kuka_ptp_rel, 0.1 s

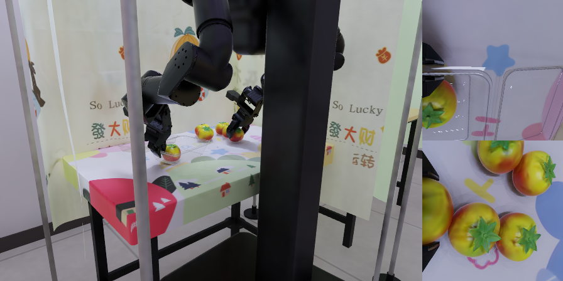R joints 22 -39 33 -115 -62 28 -51, 259 -199 30, 47 -4 -88, -7 -100 1, 74. L joints 36 22 9 -118 61 58 16, 245 227 47, 39 -32 -86, 14 -90 40, 12. Camera -656 837 404, 69 -67 -28, -69 -72 0

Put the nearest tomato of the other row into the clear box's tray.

R: PTP_REL {A1 0.00, A2 0.02, A3 0.02, A4 0.00, A5 0.07, A6 0.00, A7 -0.01}
R: GRIP(67.9)
L: GRIP(5.2)
